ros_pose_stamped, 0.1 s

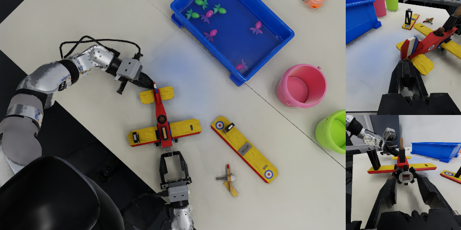R 189 -70 46, 62 78 -2, 78 -62 1, 43. L 301 100 36, 26 -87 -41, -96 -30 2, 0. Camera 192 -68 905, 10 8 -99, 65 -76 0
right_pose: {position: {x: 0.1885, y: -0.0698, z: 0.0460}, orientation: {x: -0.640, y: -0.313, z: -0.633, w: 0.302}}
right_gripper: {position: 0.0434}
left_pose: {position: {x: 0.3014, y: 0.1002, z: 0.0357}, orientation: {x: 0.679, y: -0.494, z: 0.432, w: 0.329}}
left_gripper: {position: 0.0000}

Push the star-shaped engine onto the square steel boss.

right_pose: {position: {x: 0.1854, y: -0.0671, z: 0.0450}, orientation: {x: -0.639, y: -0.308, z: -0.633, w: 0.310}}
right_gripper: {position: 0.0000}
left_pose: {position: {x: 0.3015, y: 0.1002, z: 0.0357}, orientation: {x: 0.678, y: -0.494, z: 0.433, w: 0.329}}
